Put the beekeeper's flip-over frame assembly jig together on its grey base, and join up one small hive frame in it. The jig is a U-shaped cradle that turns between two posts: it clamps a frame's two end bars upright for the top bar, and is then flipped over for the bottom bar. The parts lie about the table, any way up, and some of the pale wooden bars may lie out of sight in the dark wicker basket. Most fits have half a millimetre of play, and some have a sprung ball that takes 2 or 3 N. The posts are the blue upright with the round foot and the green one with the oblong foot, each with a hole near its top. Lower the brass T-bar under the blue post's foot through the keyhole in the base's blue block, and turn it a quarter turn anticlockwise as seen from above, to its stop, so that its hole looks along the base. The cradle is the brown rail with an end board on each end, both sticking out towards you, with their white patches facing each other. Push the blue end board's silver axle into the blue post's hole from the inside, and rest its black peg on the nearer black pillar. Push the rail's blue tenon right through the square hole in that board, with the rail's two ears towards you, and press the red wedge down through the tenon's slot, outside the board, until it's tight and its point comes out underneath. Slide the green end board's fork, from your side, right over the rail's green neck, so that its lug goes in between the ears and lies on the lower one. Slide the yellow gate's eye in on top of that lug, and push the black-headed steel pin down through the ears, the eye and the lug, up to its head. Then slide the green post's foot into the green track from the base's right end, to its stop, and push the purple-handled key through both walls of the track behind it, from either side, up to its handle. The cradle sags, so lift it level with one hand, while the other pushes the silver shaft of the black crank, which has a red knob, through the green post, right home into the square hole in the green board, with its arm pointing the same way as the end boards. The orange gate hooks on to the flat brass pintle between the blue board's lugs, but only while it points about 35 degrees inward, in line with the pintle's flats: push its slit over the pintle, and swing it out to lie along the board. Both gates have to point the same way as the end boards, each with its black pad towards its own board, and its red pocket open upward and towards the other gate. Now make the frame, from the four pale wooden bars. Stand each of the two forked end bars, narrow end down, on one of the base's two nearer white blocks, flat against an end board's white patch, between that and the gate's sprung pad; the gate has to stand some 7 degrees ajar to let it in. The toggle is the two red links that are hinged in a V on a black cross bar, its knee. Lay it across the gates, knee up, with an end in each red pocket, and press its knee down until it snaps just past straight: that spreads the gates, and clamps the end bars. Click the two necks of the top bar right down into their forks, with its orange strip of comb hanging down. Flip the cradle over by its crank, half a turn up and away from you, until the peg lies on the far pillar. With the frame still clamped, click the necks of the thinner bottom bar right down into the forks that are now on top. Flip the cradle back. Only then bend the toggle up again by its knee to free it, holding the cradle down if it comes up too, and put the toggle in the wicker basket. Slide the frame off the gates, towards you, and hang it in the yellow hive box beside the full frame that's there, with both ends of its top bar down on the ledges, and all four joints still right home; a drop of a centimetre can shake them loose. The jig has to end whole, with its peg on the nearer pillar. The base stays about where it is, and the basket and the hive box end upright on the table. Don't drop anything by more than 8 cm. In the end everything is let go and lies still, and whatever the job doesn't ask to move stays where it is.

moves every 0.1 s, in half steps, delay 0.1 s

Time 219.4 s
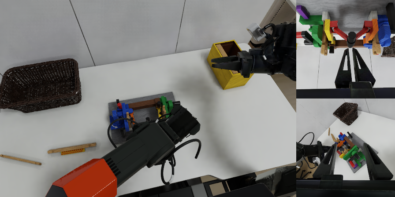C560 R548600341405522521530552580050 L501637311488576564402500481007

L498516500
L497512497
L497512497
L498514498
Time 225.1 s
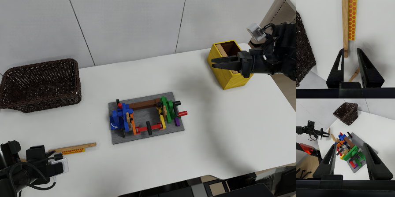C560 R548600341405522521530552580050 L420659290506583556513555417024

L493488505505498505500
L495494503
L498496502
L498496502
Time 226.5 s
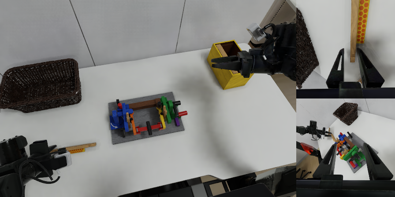C560 R548600341405522521530552580050 L418662296502581558512557419024

L504510499498502500477
L502506498498500498490
L502504498498500498491
L502504498498500500491
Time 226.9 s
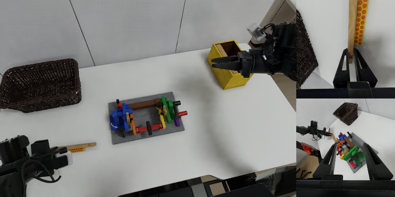C560 R548600341405522521530552580050 L419663296502581558512557419010

L502504498498502500491
L502492498
L502478500
L502468500
L499460504
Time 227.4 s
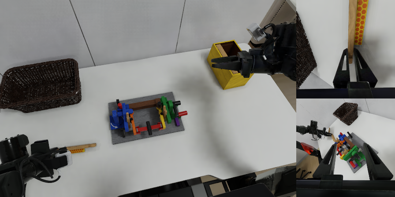C560 R548600341405522521530552580050 L419662295503583556512555417010

L499470504
L501484504
L502494502
L502494502
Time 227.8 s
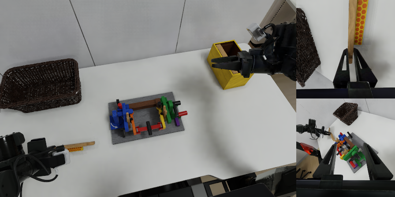C560 R548600341405522521530552580050 L419659296502583556512556418010

L502494502
L502494502
L500496502
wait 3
L511470515512506513492
L520440529522514523492
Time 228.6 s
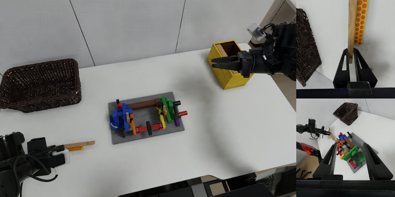C560 R548600341405522521530552580050 L419657296502582557511557418010

L537406537534522530492
L545392537540522533492
L557386537546522531492
L565388541549522527492
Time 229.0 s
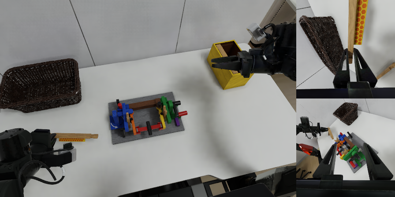C560 R548600341405522521530552580050 L425640303494567574488573433010

R464510504507494495486 L573402551548520523492
R430520509516486491486 L581416559549520519492
R392532499523476489492 L587442560546518512492
R374542497524474485500 L586472556539514507492
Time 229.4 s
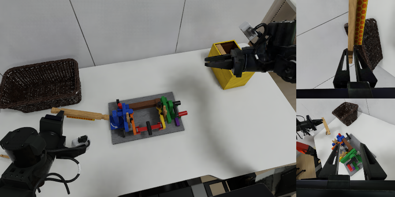C560 R540601343405524519528542586037 L439619314496534594469589467010

R364544484525472487500 L584496545532512505492
R362540478525472489500 L581504534530512503492
R363540464524472493500 L569508519525510499492
R364538456526472495500 L559510509521506498492
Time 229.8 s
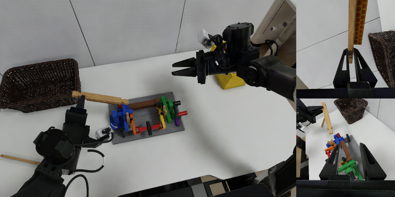C560 R516608341405529509517523596036 L455614322503508600466594494010

R368538446524474495500 L547508500516506500492
R374536439521476496500 L538510496513506499492
R393530439519480498500 L519510498
R410526443516482500500 L508510500
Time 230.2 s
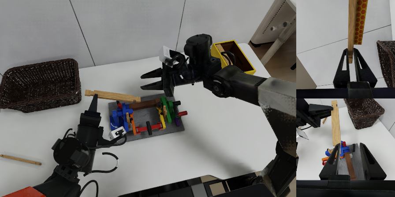C560 R493613332405530501502505600036 L463613322507495600467594507010

R436520457510486500500 L500508500
R454516467506490501500 L500506500
R475510482 L500506500
R488506489 L500506500
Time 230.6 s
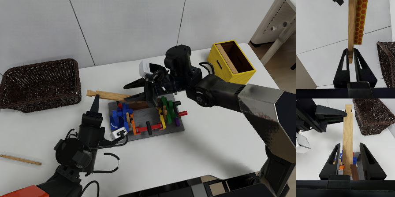C560 R482615325405530496495498600036 L463613322507495600467594507010

R495504497 L500506500
R497504497 L498504500
R497504497
R497504497
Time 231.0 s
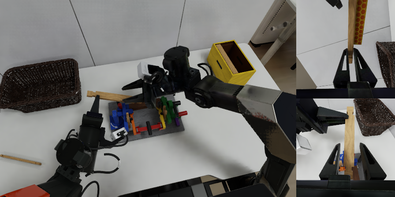C560 R481616324405529495494498600036 L463614322507496600467594506010

R498504498
hold
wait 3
R487508501492502498500
R477512501486502497500
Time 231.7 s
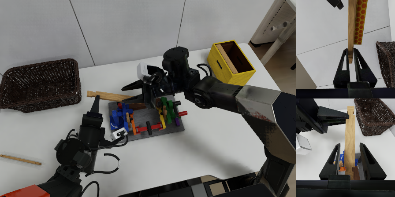C560 R481616324405530495494499600036 L463614322507496600467594506010

R480512500489500495500
R482510498
R484506500
R482504498
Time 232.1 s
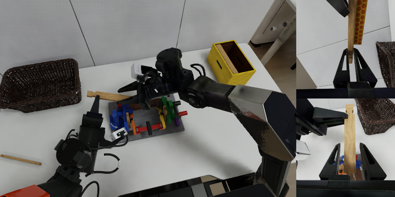C560 R477618324405531494495505600036 L463614322507496600467594506010

R484504499
R488502499
R490502500
R487502501
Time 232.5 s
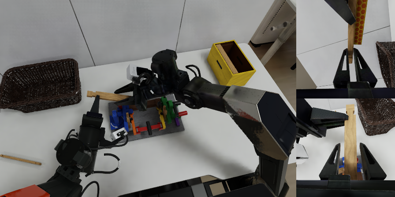C560 R475619323405532494495505600036 L463614322507496600467594506010

R488502499
R492500500500500502474
R498498500500500502474
R500498500500500500486
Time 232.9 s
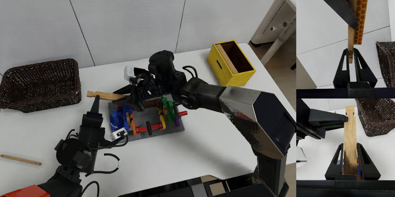C560 R473620323405531494495505600023 L463614322507496600467594506010

R500498500500500500489
R500498500500500500489
R500498500500500500489
hold
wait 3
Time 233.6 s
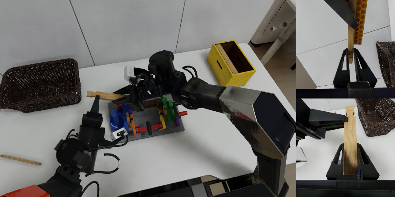C560 R473620323405531494495505600022 L463614322507496600467594506010

L502500500500500500514
L500500500500500500511
L500500500500500500508
hold
hold
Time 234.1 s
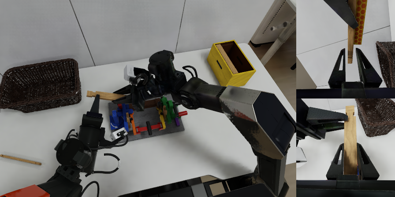C560 R473620323405531494495505600022 L463614322507496600467594506020

hold
L498500481
L496500462
L496502442499504496500
L498502434498506491500
R520512504504498491490 L498506465488512479500
